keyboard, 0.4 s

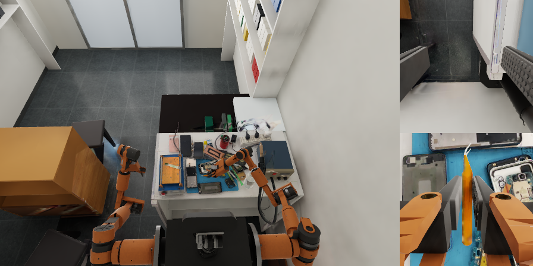R 86 1372 576, -50 87 -1, -1 0 100, 11. L -370 1276 531, 0 100 1, 100 0 3, 72. Camera 1437, 1 83 55, 100 -2 0

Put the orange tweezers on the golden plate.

R> a1 r1 s1 x3
